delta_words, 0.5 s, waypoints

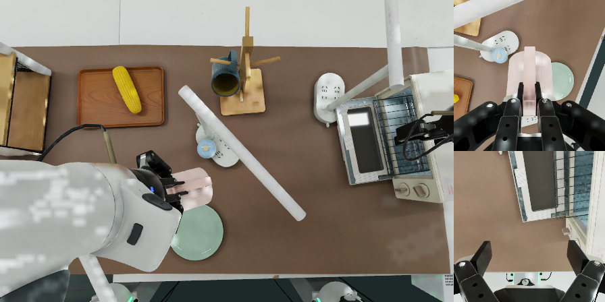R 433 560 81, 0 99 -15, 100 0 -1, 88. L -85 451 -22, 26 96 3, 31 -6 -95, 15. Camera 864, 0 99 11, 100 0 0

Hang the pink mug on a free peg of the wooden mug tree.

L right 57 up 95 away 70 tipnear 2 ccw 6 tipright 15 close 15
